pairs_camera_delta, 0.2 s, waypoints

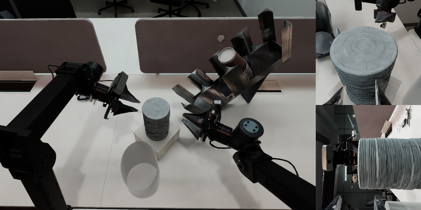R 93 46 578, -88 -38 29, 1 61 80, 35. L -79 2 613, 91 34 22, -15 79 -60, 35. Camera 733, -1 -61 -80

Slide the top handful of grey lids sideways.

R: position x=+0 y=+0 z=+0 rotation rx=+0.0 ry=+0.0 rz=-0.1 grip=-1 | L: position x=+13 y=+1 z=-1 rotation rx=+0.1 ry=-0.1 rz=-0.2 grip=-1
